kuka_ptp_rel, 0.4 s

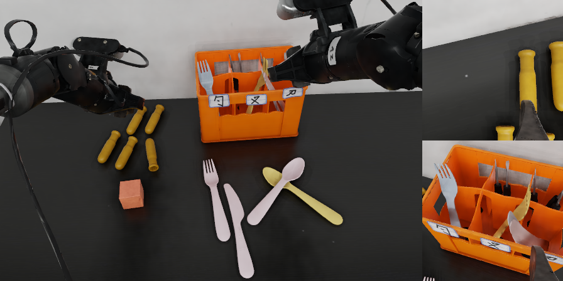R joints 29 103 -86 -17 27 20, 475 -83 206, 72 25 -65, 33 -94 0, 27. L joints -5 116 -88 -15 30 18, 529 222 88, 56 -18 -81, -28 -96 1, 32. Camera 22 38 557, 66 2 -75, -1 -100 -4

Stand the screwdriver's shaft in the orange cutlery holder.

R: PTP_REL {A1 0.06, A2 0.24, A3 -0.18, A4 -0.17, A5 -0.06, A6 0.09}
R: GRIP(27.6)
L: PTP_REL {A1 0.41, A2 -3.03, A3 2.29, A4 1.07, A5 1.76, A6 -0.85}
L: GRIP(32.3)
